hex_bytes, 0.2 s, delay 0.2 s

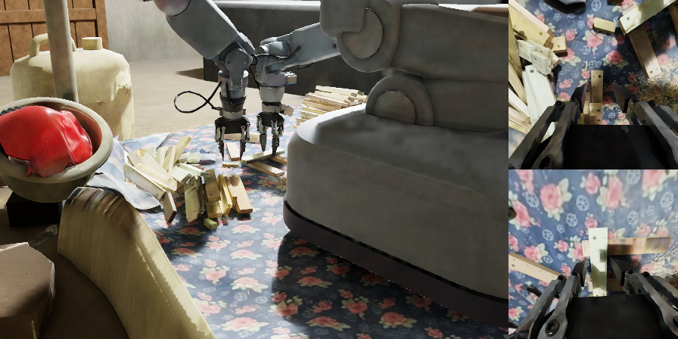R 48 485 1523, -3 100 -3, 67 0 -74, 45. L -60 442 1330, -4 98 21, 98 0 19, 46. Camera 515, 0 34 94, 100 0 0

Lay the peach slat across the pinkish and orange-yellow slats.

8008047FC8008008008C78008008008008008008AB
